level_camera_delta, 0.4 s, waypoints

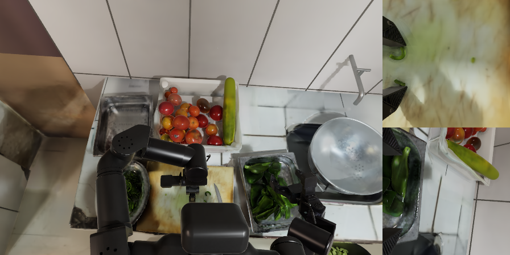R 409 1036 349, -15 56 82, 98 -2 19, 103. L 21 1169 291, 0 100 0, -3 0 100, 64. Camera 1186, 1 88 48, 100 -2 0

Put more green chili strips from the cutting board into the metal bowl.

L500495501500500500485
